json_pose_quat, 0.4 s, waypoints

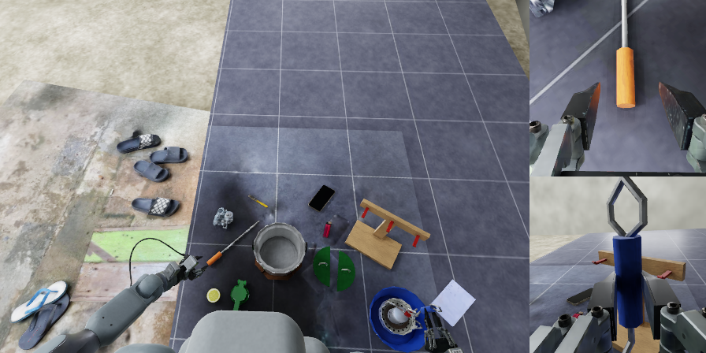R 190 -551 345, 99 13 3, 13 -99 0, 20. L 384 271 94, 51 -47 -72, -71 -70 -5, 48. Camera 73 -28 1434, 49 3 -87, 4 -100 -1
{"right": {"position": [0.190, -0.551, 0.345], "rotation": [0.048, -0.696, -0.046, -0.715], "gripper": 0.020}, "left": {"position": [0.384, 0.271, 0.094], "rotation": [0.122, 0.852, -0.369, 0.351], "gripper": 0.048}}

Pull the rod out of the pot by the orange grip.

{"right": {"position": [0.189, -0.554, 0.307], "rotation": [0.048, -0.697, -0.041, -0.714], "gripper": 0.000}, "left": {"rotation": [0.124, 0.850, -0.372, 0.351]}}
